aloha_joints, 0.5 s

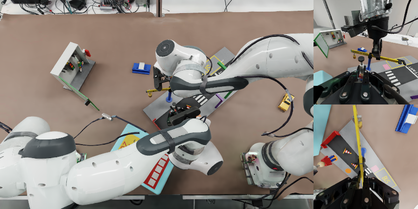R joints 30 17 28 -114 -19 117 -26, 329 -92 172, 2 -25 -97, 100 8 0, 9. L joints -121 42 38 -95 31 105 -126, 204 -55 205, 79 34 -51, 41 -91 2, 12. Camera -80 21 1045, 34 1 -94, 0 -100 -1
[-2.119, 0.730, 0.662, -1.655, 0.535, 1.828, -2.199, 0.14, 0.519, 0.293, 0.486, -1.987, -0.332, 2.036, -0.448, 0.11]

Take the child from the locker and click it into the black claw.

[-2.003, 0.928, 0.612, -1.391, 0.536, 1.885, -2.065, 0.00, 0.519, 0.293, 0.486, -1.987, -0.332, 2.036, -0.448, 0.00]
